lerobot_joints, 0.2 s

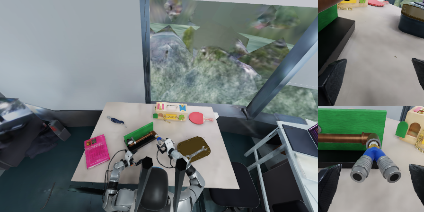R joints -48 -44 27 -16 64 42 -13, 374 -22 164, 74 59 -31, 62 -78 1, 82. L joints -3 34 10 -13 -33 27 -45, 293 136 84, 66 -72 -22, -69 -70 19, 83. Camera -89 -6 1034, 69 3 -72, 8 -100 4
{"right_j1.pos": -48.1, "right_j2.pos": -43.5, "right_j3.pos": 26.8, "right_j4.pos": -16.4, "right_j5.pos": 64.2, "right_j6.pos": 42.3, "right_j7.pos": -13.1, "right_grip.pos": 99, "left_j1.pos": -2.6, "left_j2.pos": 33.8, "left_j3.pos": 10.3, "left_j4.pos": -13.1, "left_j5.pos": -33.2, "left_j6.pos": 27.2, "left_j7.pos": -44.7, "left_grip.pos": 100}

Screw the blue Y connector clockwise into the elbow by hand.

{"right_j1.pos": -48.5, "right_j2.pos": -43.9, "right_j3.pos": 27.6, "right_j4.pos": -16.6, "right_j5.pos": 62.8, "right_j6.pos": 42.0, "right_j7.pos": -12.6, "right_grip.pos": 100, "left_j1.pos": -2.6, "left_j2.pos": 33.8, "left_j3.pos": 10.3, "left_j4.pos": -13.1, "left_j5.pos": -33.2, "left_j6.pos": 27.2, "left_j7.pos": -44.7, "left_grip.pos": 100}
